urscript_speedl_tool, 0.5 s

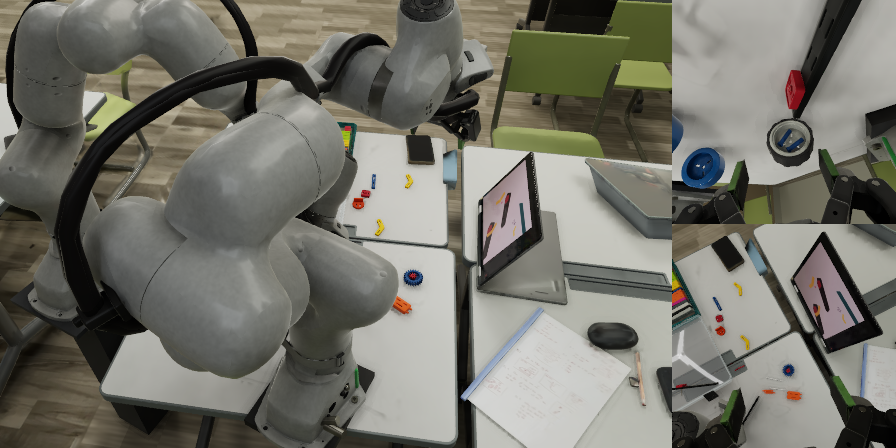R 190 569 831, 22 88 42, 88 1 -48, 87. L -132 910 739, -44 82 -37, 64 -1 -77, 75. Camera 962, 0 69 72, 100 0 0

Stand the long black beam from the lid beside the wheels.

speedl(in_tool([0.000, 0.000, 0.000, 0.00, 0.00, 0.00]), a=5) # right
rq_move(0) # right
speedl(in_tool([-0.017, 0.001, -0.028, 0.00, 0.00, 0.00]), a=5) # left
rq_move(36) # left
